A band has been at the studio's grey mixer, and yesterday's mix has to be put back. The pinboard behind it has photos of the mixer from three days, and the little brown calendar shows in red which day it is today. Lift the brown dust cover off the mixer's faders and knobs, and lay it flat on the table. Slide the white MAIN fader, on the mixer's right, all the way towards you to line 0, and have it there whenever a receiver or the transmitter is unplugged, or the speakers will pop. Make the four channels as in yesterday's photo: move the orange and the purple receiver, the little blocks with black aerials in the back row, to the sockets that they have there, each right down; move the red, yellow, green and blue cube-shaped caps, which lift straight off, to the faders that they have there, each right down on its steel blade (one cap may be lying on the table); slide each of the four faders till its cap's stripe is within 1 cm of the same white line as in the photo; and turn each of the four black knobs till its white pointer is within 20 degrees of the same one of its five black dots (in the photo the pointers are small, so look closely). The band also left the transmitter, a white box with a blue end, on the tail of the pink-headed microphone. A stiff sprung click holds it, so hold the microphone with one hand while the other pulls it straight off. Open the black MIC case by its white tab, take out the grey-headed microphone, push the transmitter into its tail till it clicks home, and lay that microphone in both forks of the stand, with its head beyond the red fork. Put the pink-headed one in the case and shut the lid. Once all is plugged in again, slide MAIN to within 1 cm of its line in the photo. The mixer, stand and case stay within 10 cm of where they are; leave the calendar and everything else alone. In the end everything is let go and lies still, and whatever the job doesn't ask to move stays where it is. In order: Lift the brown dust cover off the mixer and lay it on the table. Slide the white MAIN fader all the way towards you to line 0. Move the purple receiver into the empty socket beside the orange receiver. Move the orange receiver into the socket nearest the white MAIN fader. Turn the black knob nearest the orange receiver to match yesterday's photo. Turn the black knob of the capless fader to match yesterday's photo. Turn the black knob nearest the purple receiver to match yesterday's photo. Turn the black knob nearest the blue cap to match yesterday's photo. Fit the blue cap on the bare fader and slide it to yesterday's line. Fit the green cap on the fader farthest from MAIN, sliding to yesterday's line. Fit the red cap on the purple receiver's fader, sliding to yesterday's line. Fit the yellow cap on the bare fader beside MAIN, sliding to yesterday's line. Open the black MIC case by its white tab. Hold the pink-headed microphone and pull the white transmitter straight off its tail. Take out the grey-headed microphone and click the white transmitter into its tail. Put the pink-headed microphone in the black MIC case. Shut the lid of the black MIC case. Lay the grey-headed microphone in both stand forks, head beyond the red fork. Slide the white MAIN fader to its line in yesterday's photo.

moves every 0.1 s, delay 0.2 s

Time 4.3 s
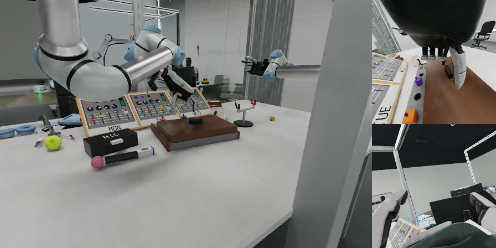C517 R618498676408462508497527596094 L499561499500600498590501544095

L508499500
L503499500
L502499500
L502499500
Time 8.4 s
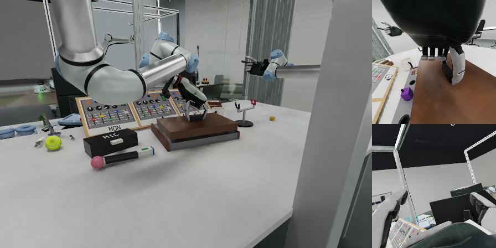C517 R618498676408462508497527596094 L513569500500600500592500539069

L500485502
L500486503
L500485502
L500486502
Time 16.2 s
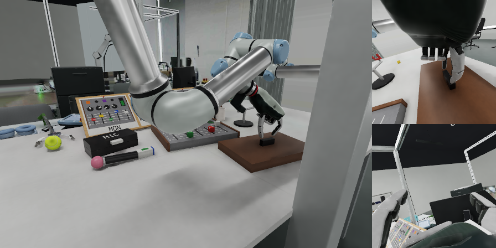C517 R618498676408462508497527596094 L588577463500600501592499540053

L435504612
L417498612499500500500
L410491600
L417487578
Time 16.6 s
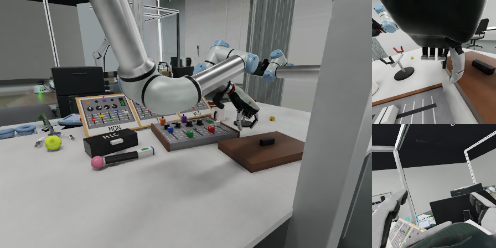C517 R618498676408462508497527596094 L567579497501600500591499540053

L443489548500500501500
L474495521
L495498505
hold
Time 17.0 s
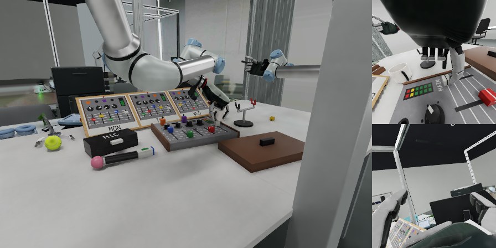C517 R618498676408462508497527596094 L544575518500600499592500540053

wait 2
L500506501
L500512501
L500511501
L500512499
L499514499
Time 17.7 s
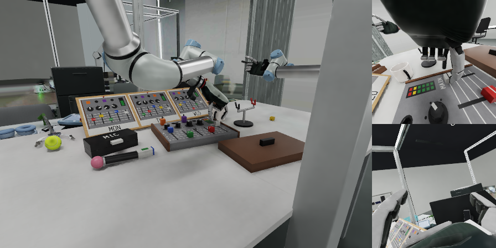C517 R618498676408462508497527596094 L544578519500600500592500540053

L500516499
L500514498
L500509498
L500506498
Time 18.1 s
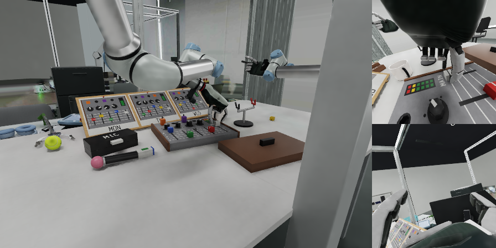C517 R618498676408462508497527596094 L544581519500600500592500540053

L500504498500500500495
L500503498500500500495
L500503498500500500491
L501502498500500500491
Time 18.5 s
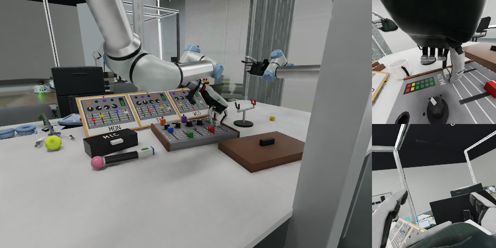C517 R618498676408462508497527596094 L544582519500600500592500540048

L501502498500500500491
L500501499500500500491
L500501499500500500491
L500500500500500500491
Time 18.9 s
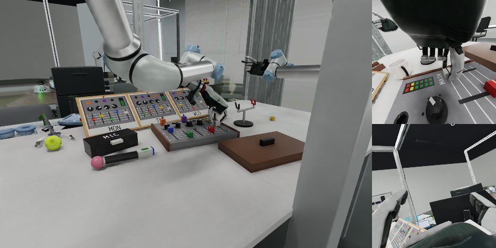C517 R618498676408462508497527596094 L544582519500600500592500540033

L500500500500500500491
L500500500499500500491
L500500500499500500491
L499500500500500500495
